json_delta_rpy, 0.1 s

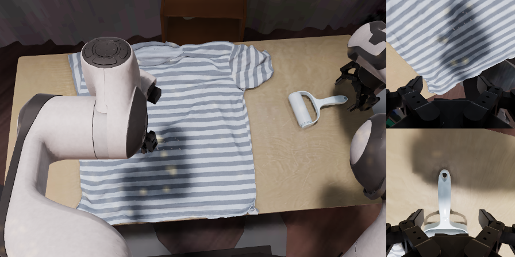R 533 -466 85, -6 23 -97, -98 -17 1, 85. L 390 173 275, -10 10 -99, -55 -83 -3, 85. Camera 152 43 1004, 33 -3 -94, -10 -100 0

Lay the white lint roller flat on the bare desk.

{"right": {"position": {"x": 0.2, "y": -1.7, "z": -9.7}, "rotation": {"roll": 0.4, "pitch": 0.0, "yaw": -0.1}}}
